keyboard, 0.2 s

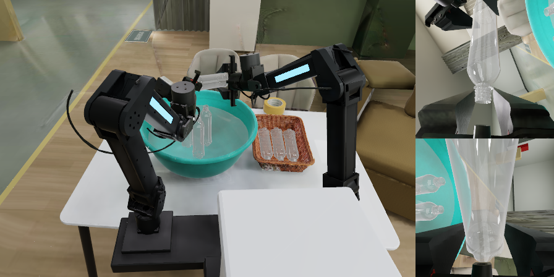R 46 487 958, -56 35 75, -4 -91 40, 49. L -55 441 846, 1 -4 100, -43 90 3, 25. Camera 847, 1 62 79, 100 -1 0

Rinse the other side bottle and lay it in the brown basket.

R> x41 L> f2 x25
